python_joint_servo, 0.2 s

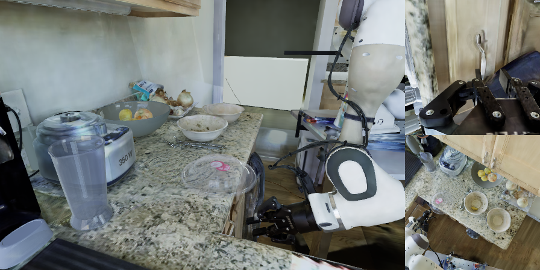R joints 62 63 -3 -99 -91 123 70, 457 411 -98, 83 -28 -48, -46 15 -88, 35. Camera 588 945 384, 1 -93 -37, -100 -2 0
arm.servo_j([1.083, 1.093, -0.057, -1.721, -1.581, 2.147, 1.217])
arm.gripper.move(0.035)

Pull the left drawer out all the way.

arm.servo_j([1.093, 1.105, -0.060, -1.702, -1.581, 2.136, 1.215])
arm.gripper.move(0.036)
